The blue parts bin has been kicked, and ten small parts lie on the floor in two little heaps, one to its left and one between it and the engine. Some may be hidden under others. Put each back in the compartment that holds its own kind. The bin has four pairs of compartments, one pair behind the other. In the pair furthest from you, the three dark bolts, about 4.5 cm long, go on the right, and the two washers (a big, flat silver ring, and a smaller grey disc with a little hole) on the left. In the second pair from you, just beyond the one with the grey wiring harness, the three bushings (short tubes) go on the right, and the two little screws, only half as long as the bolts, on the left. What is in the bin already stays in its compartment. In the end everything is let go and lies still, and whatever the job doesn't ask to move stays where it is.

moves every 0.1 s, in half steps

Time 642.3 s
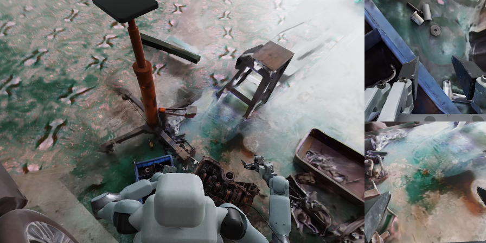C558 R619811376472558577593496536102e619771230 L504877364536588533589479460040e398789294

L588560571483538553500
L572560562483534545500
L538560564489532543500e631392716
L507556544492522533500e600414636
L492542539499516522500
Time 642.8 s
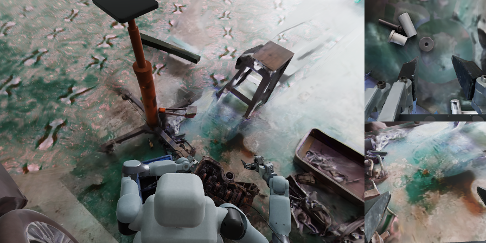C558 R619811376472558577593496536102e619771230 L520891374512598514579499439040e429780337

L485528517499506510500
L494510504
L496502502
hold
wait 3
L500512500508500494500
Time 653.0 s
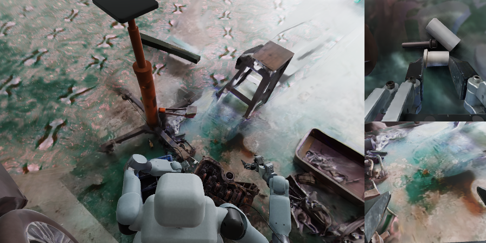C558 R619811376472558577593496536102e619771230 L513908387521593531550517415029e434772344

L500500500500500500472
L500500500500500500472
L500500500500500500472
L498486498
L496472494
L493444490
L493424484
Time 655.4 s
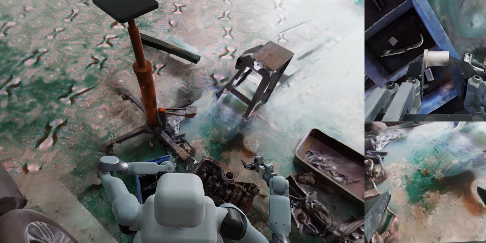C558 R619811376472558577593496536102e619771230 L488872358507599512598496479029e400760334

L451526427480436503490
L454560433482440503490e483556447
L456586443484442505490e493566446
L467602458486456507490
L479602477492470506490
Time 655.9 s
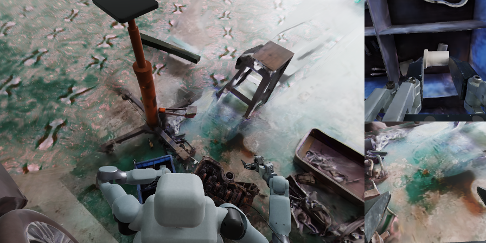C558 R619811376472558577593496536102e619771230 L478887344501600500597499524029e398771324

L492578493496482502490
L492560494496488502490
L496534502500494502514e511524487
L500518500500498502511e505518488
L500506498500500500510
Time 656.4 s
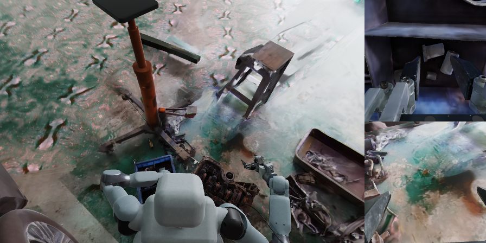C558 R619811376472558577593496536102e619771230 L477900343499600499594501533037e401778321

L502504502
L500502500
hold
hold
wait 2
L500480502
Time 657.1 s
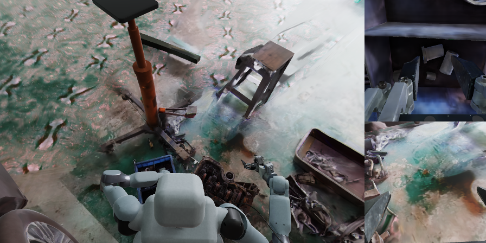C558 R619811376472558577593496536102e619771230 L477900343499600499595501533039e402778321

L502460504502502498500
L519428519506508496500
L530408526510512493500
L555402547515516491500e495482512
L568410558517520491500e509490517
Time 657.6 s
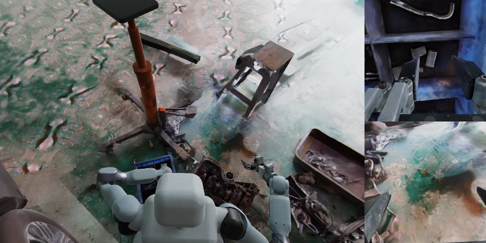C558 R619811376472558577593496536102e619771230 L483881350503600506597496524039e399773324

L586434571519522489493
L591452583523524489493
L589484587524522493495
L586508589522522495500
L573542578518520497500e563536512
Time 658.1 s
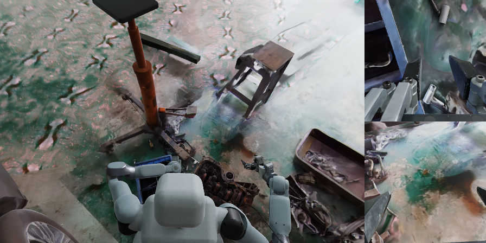C558 R619811376472558577593496536102e619771230 L507875371515596524599485501033e410775331

L559564575518516497500e560544500
L539578548510508497500
L522576535508506502500
L507562522504504502500
L503546510
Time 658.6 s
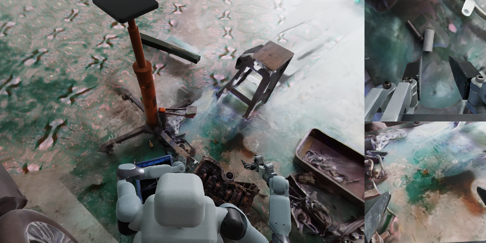C558 R619811376472558577593496536102e619771230 L516890382519593531598483492033e421782332

L498524506
L500510500
L502504496
L502502496
L502502496
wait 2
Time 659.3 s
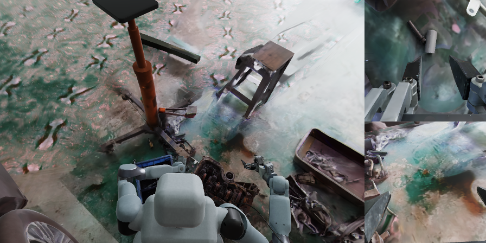C558 R619811376472558577593496536102e619771230 L516892382519593531598483492033e422783331

hold
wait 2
L502530506502502500500
L507562514
L503574512
L499566516
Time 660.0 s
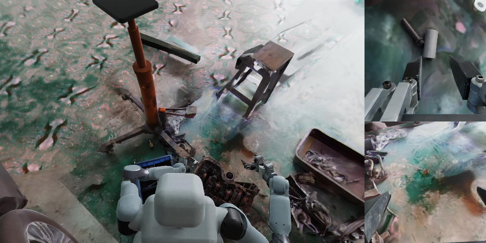C558 R619811376472558577593496536102e619771230 L518902384520593532598483490033e428786331

L497546514
L494534508e519520485
L496520504e511516485
L502512502
L502502504500498500468
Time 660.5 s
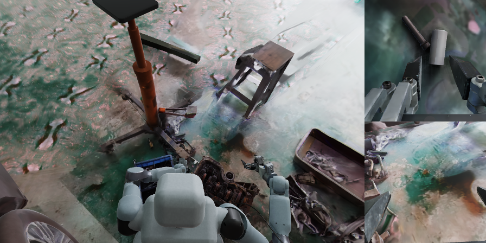C558 R619811376472558577593496536102e619771230 L518909386518593532598484491028e432789329

L502498504500500500468
L502498502500500500478
L500498502500500500485
L500498504500500500485
L500498504500500500485
